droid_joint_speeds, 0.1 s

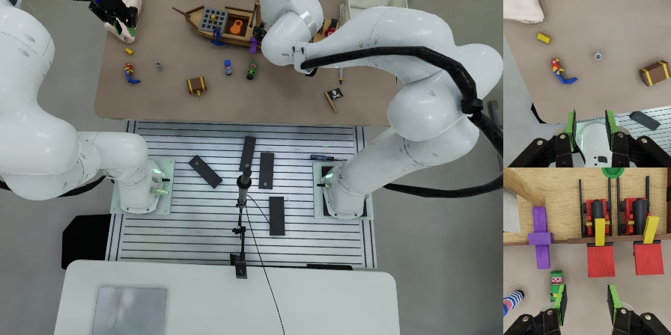R joints 41 -6 -1 -130 -15 131 62, 436 -94 137, 26 -5 -96, -19 -98 0, 52. L joints 1 -30 -4 -133 -2 101 8, 388 380 252, 0 0 -100, -17 -99 0, 38. Camera -240 -26 1003, 25 0 -97, 3 -100 1

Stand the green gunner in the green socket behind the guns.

[0.19, 0.28, 0.29, 0.05, -0.33, 0.11, 0.76, 0.41, 0.00, 0.00, 0.00, 0.00, 0.00, 0.00, 0.00, 0.56]
